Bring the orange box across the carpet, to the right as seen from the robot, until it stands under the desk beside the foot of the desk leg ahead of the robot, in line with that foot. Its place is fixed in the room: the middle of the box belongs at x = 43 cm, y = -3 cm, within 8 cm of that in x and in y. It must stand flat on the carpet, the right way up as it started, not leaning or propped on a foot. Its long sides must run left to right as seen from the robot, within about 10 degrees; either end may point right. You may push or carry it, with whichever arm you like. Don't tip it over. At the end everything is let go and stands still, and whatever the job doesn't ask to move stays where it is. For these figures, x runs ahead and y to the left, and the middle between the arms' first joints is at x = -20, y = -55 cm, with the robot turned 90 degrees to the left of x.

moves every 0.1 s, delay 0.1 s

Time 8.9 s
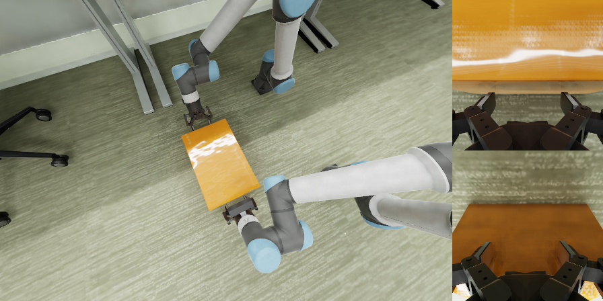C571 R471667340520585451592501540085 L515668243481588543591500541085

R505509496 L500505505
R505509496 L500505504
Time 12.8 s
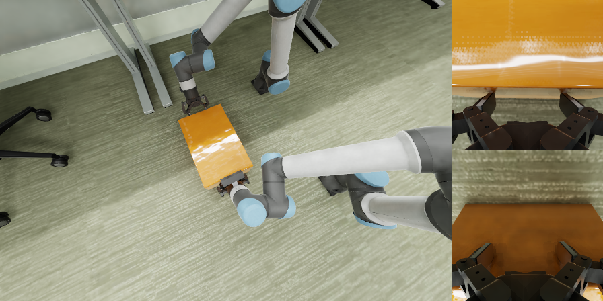C571 R465670362521585452591501541085 L508670270480587544591500542085

R498502521 L494499530
R498502521 L494499530
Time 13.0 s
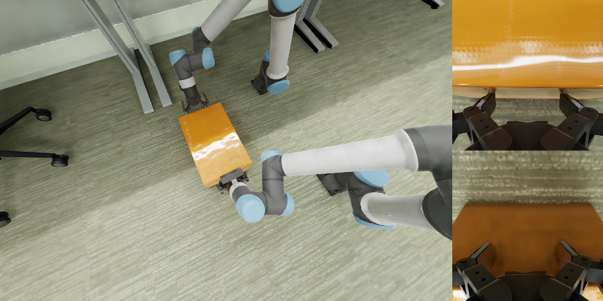C571 R465670365521585452591501541085 L507670273479587545591500542085

R498502521500499499500 L495499529
R498502521 L495499529
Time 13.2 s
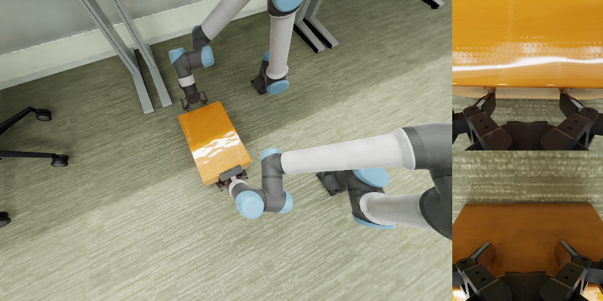C571 R464670368521585452591501541085 L507670275479587545591500542085

R498502521 L494499529
R498502521 L494499529
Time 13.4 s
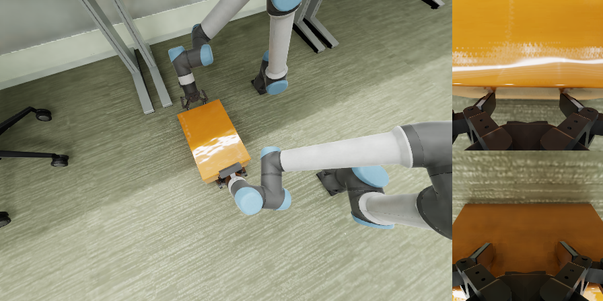C571 R463670371521585452591501541085 L506670278479587545591500542085

R497502522 L493499529
R497502522 L493499530
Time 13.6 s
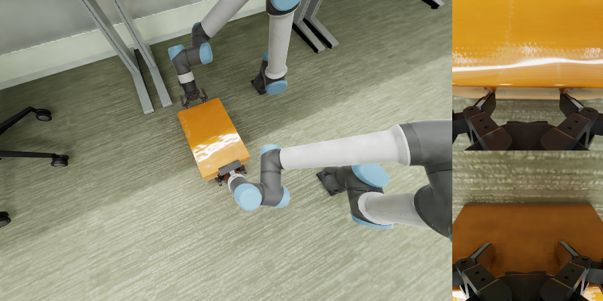C571 R463670374521585452591501541085 L505671281479587545591500542085

R496502522 L493499530501501501500
R496502522 L493499530
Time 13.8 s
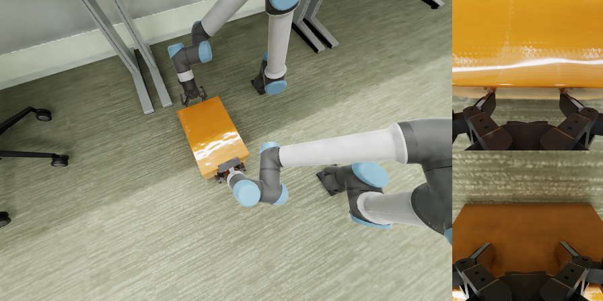C571 R462670376521585452591501541085 L505671284479587545591500542085

R496501521499499499500 L493499529
R496501521 L492499529502500501500
